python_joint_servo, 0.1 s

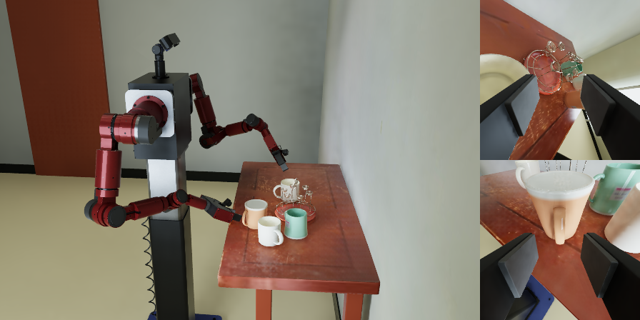R joints 88 -73 35 97 -28 -28 -138, 331 -183 74, 69 51 -51, 60 -80 0, 44. L joints -106 -89 117 -96 -46 57 -17, 525 144 181, 40 -80 -44, -32 -58 75, 44. Camera 516 -1777 904, -10 93 -34, 99 10 0
right.servo_j([1.533, -1.276, 0.606, 1.696, -0.490, -0.496, -2.407])
right.gripper.move(0.044)
left.servo_j([-1.844, -1.561, 2.036, -1.678, -0.796, 1.001, -0.299])
left.gripper.move(0.044)

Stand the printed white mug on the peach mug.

left.servo_j([-1.849, -1.556, 2.054, -1.673, -0.763, 1.000, -0.287])
left.gripper.move(0.043)
